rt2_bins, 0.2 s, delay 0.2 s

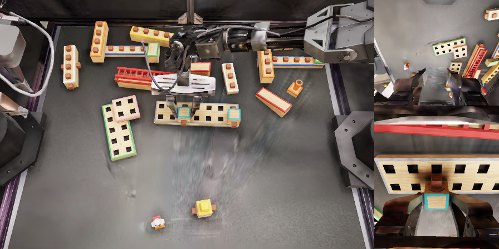R 85 12 40, -28 -2 -96, -5 -100 3, 31. L -11 283 285, 0 -31 -95, 100 2 0, 34. Camera -254 2 729, 41 0 -91, 1 -100 0

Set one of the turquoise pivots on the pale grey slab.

0 114 131 139 129 127 175 255 128 128 128 128 128 128 126
